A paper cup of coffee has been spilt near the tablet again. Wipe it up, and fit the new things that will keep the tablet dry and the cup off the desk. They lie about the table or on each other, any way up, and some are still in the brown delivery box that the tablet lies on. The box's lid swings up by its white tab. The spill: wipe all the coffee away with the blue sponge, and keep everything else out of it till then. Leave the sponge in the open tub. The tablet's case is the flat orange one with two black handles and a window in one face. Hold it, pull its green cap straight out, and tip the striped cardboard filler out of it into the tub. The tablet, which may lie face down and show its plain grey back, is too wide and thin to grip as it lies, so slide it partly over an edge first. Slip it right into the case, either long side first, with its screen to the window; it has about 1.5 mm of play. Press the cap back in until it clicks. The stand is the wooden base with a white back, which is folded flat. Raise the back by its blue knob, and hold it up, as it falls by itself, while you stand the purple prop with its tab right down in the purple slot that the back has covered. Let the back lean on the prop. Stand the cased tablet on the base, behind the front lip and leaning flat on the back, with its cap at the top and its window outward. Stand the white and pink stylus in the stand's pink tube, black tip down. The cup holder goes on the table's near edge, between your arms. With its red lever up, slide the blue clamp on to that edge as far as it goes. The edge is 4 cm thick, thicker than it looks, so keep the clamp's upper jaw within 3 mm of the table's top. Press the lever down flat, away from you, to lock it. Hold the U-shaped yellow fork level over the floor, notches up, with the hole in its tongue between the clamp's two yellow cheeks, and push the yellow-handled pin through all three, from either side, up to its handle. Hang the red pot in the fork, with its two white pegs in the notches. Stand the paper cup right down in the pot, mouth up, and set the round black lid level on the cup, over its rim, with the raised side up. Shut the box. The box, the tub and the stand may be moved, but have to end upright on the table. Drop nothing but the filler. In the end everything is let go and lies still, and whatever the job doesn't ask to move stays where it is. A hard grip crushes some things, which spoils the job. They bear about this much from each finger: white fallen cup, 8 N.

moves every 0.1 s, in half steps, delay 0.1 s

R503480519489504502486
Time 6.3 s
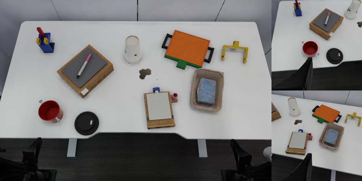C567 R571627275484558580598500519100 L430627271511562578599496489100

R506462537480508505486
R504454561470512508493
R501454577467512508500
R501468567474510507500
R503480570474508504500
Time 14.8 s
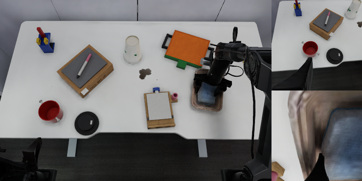C567 R575710334492596474597501474068 L429627271511562578599496489100

R501498510503500500504
R501496510
R501498510
R501498510
R501498510
R501496510
R501496510
R501498507
R501498507
R501498507
R501498507
R501498507
R500464503
R499430499500502500500
R476412506504516499500
R451412514506528497500
R436432528510538499500
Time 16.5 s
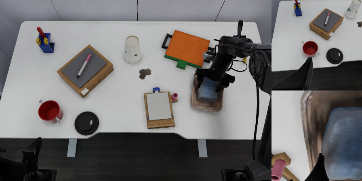C567 R574701336491597477596501471068 L429627271511562578599496489100

R427448536513542499500
R444462534513534499500
R444468537511536501500
R438470542513540502500
R430482541511548503500
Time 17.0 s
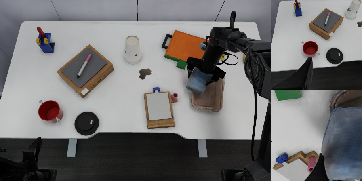C567 R561693341489598485586502448068 L429627271511562578599496489100

R426494537508552503500
R424500538507552505500
R426504537504552504500
R427510536501552507500
R427514536501552507500
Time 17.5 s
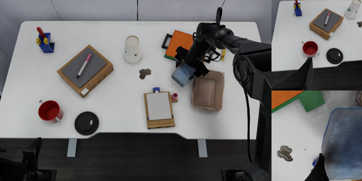C567 R546692349485599494563505422068 L429627271511562578599496489100

R429520534500550508500
R429524534497550508500
R427530533497550508500
R427534533495550510500
R429540532495550510500
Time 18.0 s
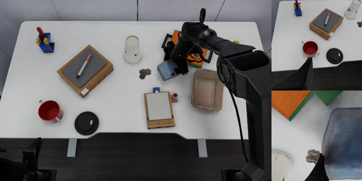C567 R532696356480598499533505406068 L429627271511562578599496489100

R429544532494550511500
R432548532495550512500
R432552532495550512500
R442554522495538510500
R451556511497526508500
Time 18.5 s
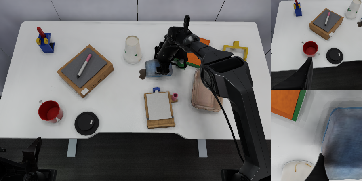C567 R518706362475597503499503400068 L429627271511562578599496489100

R456546493498514504500
R457534482500506503500
R450520475
R445518463497500500500
R444520456
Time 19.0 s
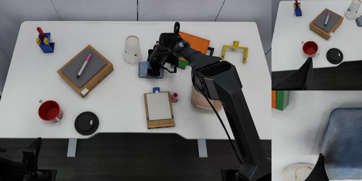C567 R510711363473596506491504400068 L429627271511562578599496489100

R445520453495500497500
R483520469492498497500
R525520486492498497500
R547518501493498498500
R559516512493500498500
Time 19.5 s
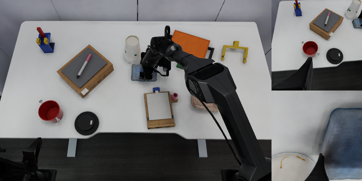C567 R504711360472596506491503400068 L429627271511562578599496489100

R561498518496500498500
R557480522499500499500
R551454506499492496500
R546428491499486493500
R549428477502472490500
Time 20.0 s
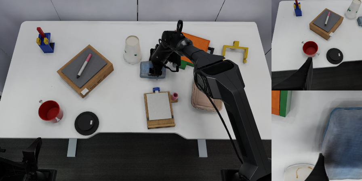C567 R514708363473596503492501400068 L429627271511562578599496489100

R556440469503460489500
R566460465503452489500
R571470463502450487500
R573472462502448490500
R573472462502448490500
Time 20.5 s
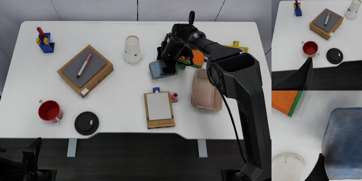C567 R525698356479598498519503402068 L429627271511562578599496489100

R570474461502448493500
R570476461502448493500
R572480460500448494500
R573482462497448494500
R573486462497448494500
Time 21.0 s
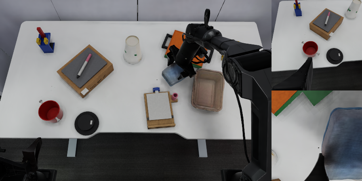C567 R540694349484598493552502414068 L429627271511562578599496489100

R573486459496448496500
R573490459496448498500
R573492459496448498500
R575496457494448500500
R575498457493448501500
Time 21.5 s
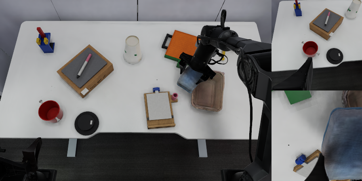C567 R555692341488598485578500437068 L429627271511562578599496489100

R576502456491448502500
R576504456490448504500
R572522457491452505500
R564538461491456505500
R547534471493468504500
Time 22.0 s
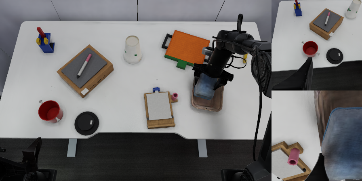C567 R570694334491597477594501466068 L429627271511562578599496489100

R526546484497482503500
R513552494499490501500
R506552497
R504546499
R504536504503498500500
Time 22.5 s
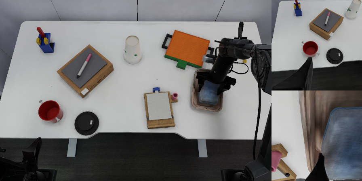C567 R574702331492596473597502476068 L429627271511562578599496489100

R502530509
R502524509
R502522509
R501520507
R499510501
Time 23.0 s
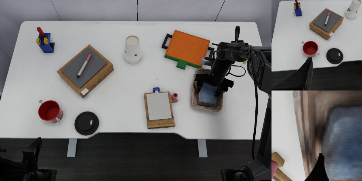C567 R575707332492596474597502477068 L429627271511562578599496489100

R496502496500500500500
R496500496
R496500496
R496500496
R496500496
R497500497
hold
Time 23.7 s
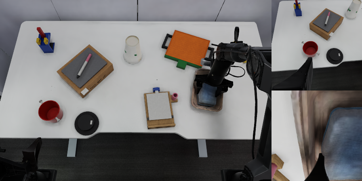C567 R575708332492596474597502477068 L429627271511562578599496489100

hold
hold
R500500500500500500514 L499476517494502503460
R500500500500500500513 L497452535488504505460
R500500500500500500507 L498442542488506508460
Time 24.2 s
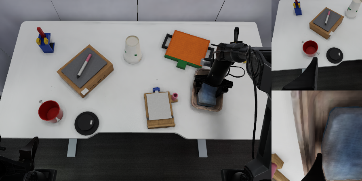C567 R575708332492596474597502477076 L429626271511564576599496489076

L500442557488506508467
L502448568484508506480
L503450578481508506493
L503462557490504504500
R504476507 L504472561490502504500
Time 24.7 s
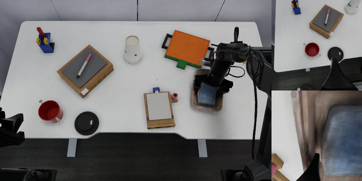C567 R575708332492596474597502477080 L429615283511574567599499485034

R506454516501502499500 L506478570487504501500
R509434522 L507476585484504501500
R509448522 L506482564491504502500
R510452518 L511490566491504502500
R512456513 L510496574490504504500
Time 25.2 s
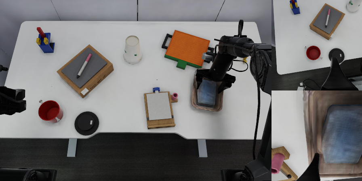C567 R574700334492596475597502477080 L430611296511580558598500482034

R512450513 L508500590487506506500
R512462513 L506498564493504504500
R508480506 L508506563493506504500
R506494500 L510514571490506504500
R503502497500500500500 L511516584488508505500
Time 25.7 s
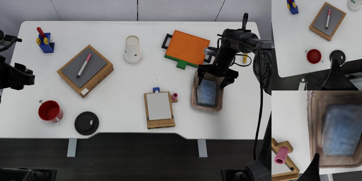C567 R574695336492596474597502477080 L431612309510586550598500480034

L511514563493506504500
L511520560493506504500
L512524567493506504500
L514534579490506504500
L511524557493506504500
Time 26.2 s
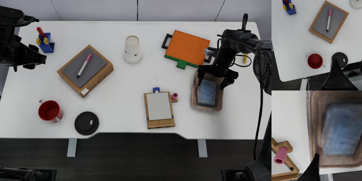C567 R574695335492596474597502477080 L433618323510591541597500476034

L511528554493506504500
L514536560493506504500
L516546569490506504500
L513534550494506503500
L513536547494506503500
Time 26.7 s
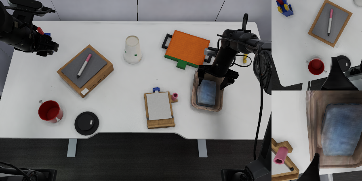C567 R575695336492596474597502476080 L435626335509594533596501474034

L514544552493506504500
L516556563490508504500
L513540545494506503500
L513544542494506503500
L515550543494506503500
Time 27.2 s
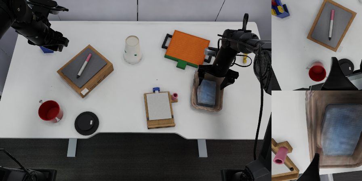C567 R575695336491596474597502476080 L437636344508596526596500470034

L517564552493506504500
L514546536494506503500
L514548533494506503500
L514554536494506503500
L516570542491506502500
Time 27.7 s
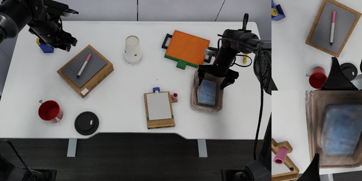C567 R575695336491596474597502476080 L439647351507598520595500468034

L514552531494506503500
L513554526494506503500
L514558528494506503500
L515572532494506503500
L513552523496506501500
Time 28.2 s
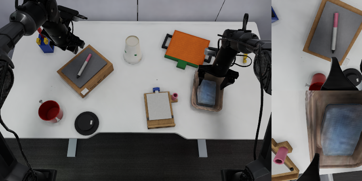C567 R575695336491596474597502476080 L441660357506599513594499465034

L512556519494506503500
L513556518494506503500
L515560519494506503500
L513556515494506503500
L511534512
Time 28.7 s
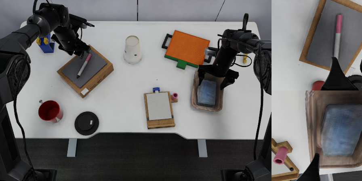C567 R575695336492596474597502476080 L442674360504600506593498463034

L508526509
L508524509500504500500
L508524509
L508524509
L509520508499504501500
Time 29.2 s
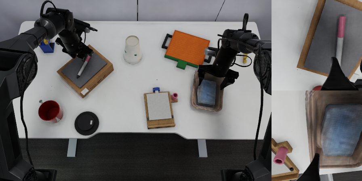C567 R575695336492596474597502476080 L443680361504600504592498462034

L509516508
L508514506
L504506499497500500500
L500500494497498500500
L502496496
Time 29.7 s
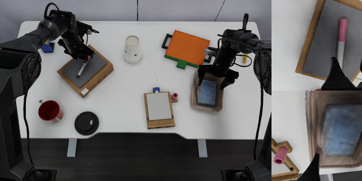C567 R575695336492596474597502476080 L443683362504600503592498461034

L500496497
L500496497
L500496497
L500496497
L500496497
L500496497
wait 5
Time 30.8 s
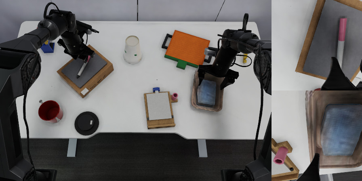C567 R575695336492596474597502476080 L443683362504600503592498461034

hold
L499526496499498499500
L496546490496496498500
L496548490
L497552494
L499550499
L499544501
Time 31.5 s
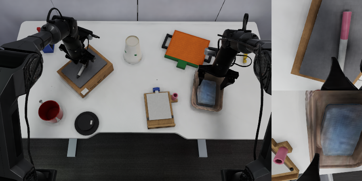C567 R575695336492596474597502476080 L443689359503600500592497462034

L500540503
L500536503
L500532503
L499530501
L500516506
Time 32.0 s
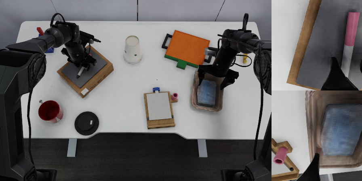C567 R575695336492596474597502476080 L443694359503600501592497462034

L502504509501500499500
L502500509501500499465
L502502509501500499465
L502502509501500499480
L501504507501498499490
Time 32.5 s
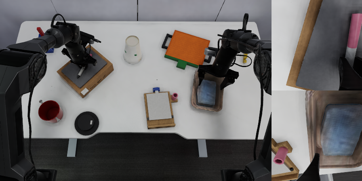C567 R575695336492596474597502476080 L443695360503600501592497462010

L500504506501498499490
L500504506501498499490
L500504506
L500504506
L500504506
L501504504
L501504504
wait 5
